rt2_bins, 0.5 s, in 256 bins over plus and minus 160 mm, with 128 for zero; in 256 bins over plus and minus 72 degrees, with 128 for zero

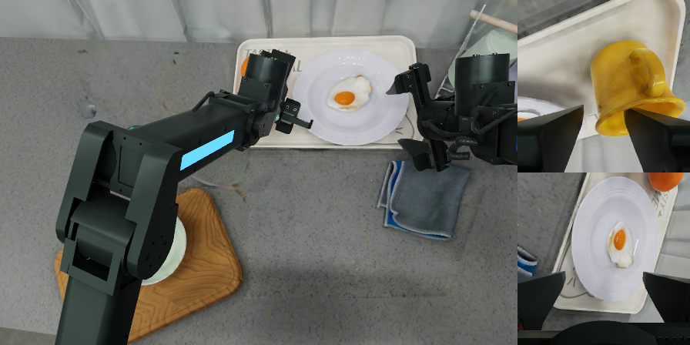R 514 -150 112, 52 41 -75, 70 30 65, 85. L 572 73 62, 60 -5 -80, 32 93 18, 38. Camera 144 2 734, 39 12 -91, 5 -99 -11

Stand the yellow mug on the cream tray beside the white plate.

0 128 128 128 128 128 128 1 112 131 194 128 128 128 141
